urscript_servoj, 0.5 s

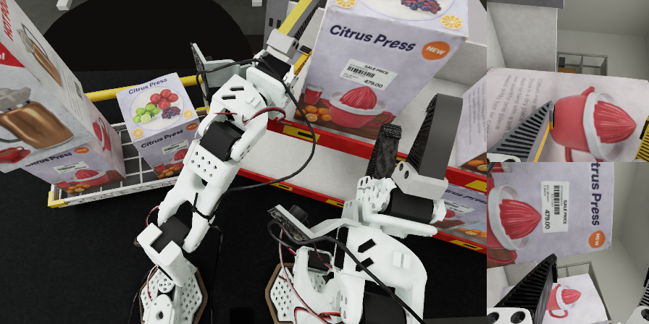R joints 13 -67 -3 60 1, 121 -151 368, 95 -24 19, -20 0 98, 58. L joints 33 10 -52 41 5, 253 -89 341, 78 -63 2, 0 4 100, 58. Camera -3 -10 563, 42 -1 -91, -1 -100 0
servoj([0.2303, -1.1757, -0.0552, 1.0474, 0.0169]) # right
rq_move(120) # right
servoj([0.5809, 0.1776, -0.9150, 0.7225, 0.0853]) # left
rq_move(120) # left

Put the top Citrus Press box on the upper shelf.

servoj([0.2453, -1.1708, -0.0592, 1.0609, 0.0033]) # right
rq_move(121) # right
servoj([0.7503, 0.3406, -0.9021, 0.3911, -0.0211]) # left
